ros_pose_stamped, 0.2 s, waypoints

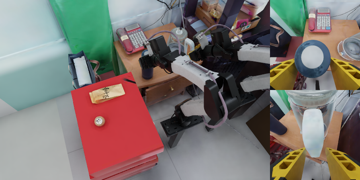R 300 -58 120, 71 32 -62, 40 -92 -1, 45. L 319 191 160, 70 4 -71, 6 -100 0, 70. Camera -241 468 916, 48 -16 -86, -38 -92 -4
right_pose: {position: {x: 0.2998, y: -0.0582, z: 0.1204}, orientation: {x: -0.883, y: -0.183, z: -0.423, w: 0.091}}
right_gripper: {position: 0.0455}
left_pose: {position: {x: 0.3194, y: 0.1912, z: 0.1598}, orientation: {x: -0.925, y: -0.028, z: -0.378, w: 0.010}}
left_gripper: {position: 0.0701}

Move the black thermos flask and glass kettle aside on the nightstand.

right_pose: {position: {x: 0.3045, y: -0.0549, z: 0.1127}, orientation: {x: -0.881, y: -0.198, z: -0.419, w: 0.098}}
right_gripper: {position: 0.0393}
left_pose: {position: {x: 0.3243, y: 0.1932, z: 0.1511}, orientation: {x: -0.926, y: -0.040, z: -0.374, w: 0.015}}
left_gripper: {position: 0.0639}
